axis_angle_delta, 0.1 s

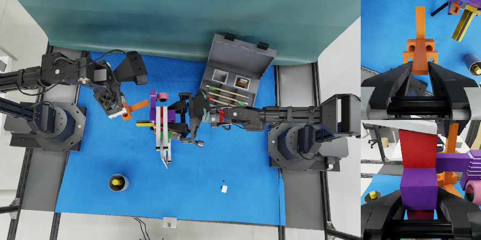R -2 44 292, -12 98 -13, 99 12 -1, 30. L 43 170 336, 7 -13 -99, -90 -44 0, 20. Camera -195 -21 1047, 25 1 -97, 8 -100 1

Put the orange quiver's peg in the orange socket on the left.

right position: 0.0 0.0 0.0; rotation: -0.75 0.64 0.15 0.1; gripper: 0.0
left position: -3.3 -0.8 -1.0; rotation: 0.04 0.05 -1.00 11.4; gripper: 0.0
